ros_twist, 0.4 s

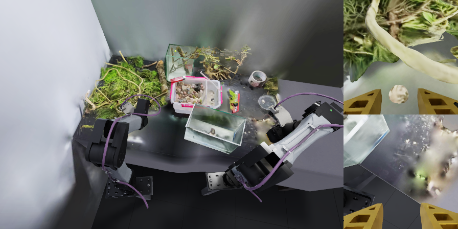R 139 -387 218, 26 9 -96, 35 -94 0, 32. L 340 228 29, 48 40 -78, 65 -76 2, 32. Camera -104 45 891, 47 -3 -88, -7 -100 0

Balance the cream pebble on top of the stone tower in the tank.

right_twist: {linear: {x: 0.000, y: 0.000, z: 0.000}, angular: {x: 0.00, y: 0.00, z: 0.00}}
right_gripper: {position: 0.032}
left_twist: {linear: {x: 0.003, y: 0.002, z: -0.006}, angular: {x: -0.01, y: 0.00, z: -0.01}}
left_gripper: {position: 0.031}
